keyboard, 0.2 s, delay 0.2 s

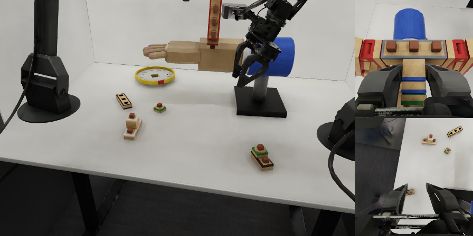R 148 255 614, -44 90 -1, 2 3 100, 52. L 79 102 900, 70 70 -10, -14 0 -99, 31. Camera 476, 0 52 86, 100 0 0

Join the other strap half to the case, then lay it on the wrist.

L> f4 x31
